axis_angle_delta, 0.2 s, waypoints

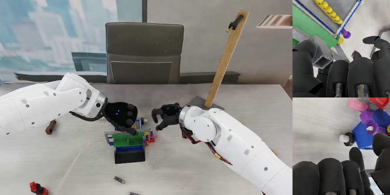R 510 -67 94, -20 65 -74, -98 -11 18, 23, tips -17 -131 191, -8 -160 191, -19 -117 104, -8 -115 99, 5 -116 88. L 455 45 134, -1 -1 -100, 8 -100 1, 16, tips -13 142 198, -10 162 189, -13 122 113, 1 121 103, 13 122 90. Camera 90 -16 695, 69 -1 -73, -2 -100 0

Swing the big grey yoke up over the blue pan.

right position: 0.0 0.0 0.0; gripper: 2.6; thumb: 0.0 0.0 0.0; index: 0.0 0.0 0.0; ring: 0.0 0.0 0.0
left position: 2.1 0.2 0.0; rotation: 0.00 1.00 0.07 7.0; gripper: 0.0; thumb: 0.0 0.0 0.0; index: 0.0 0.0 0.0
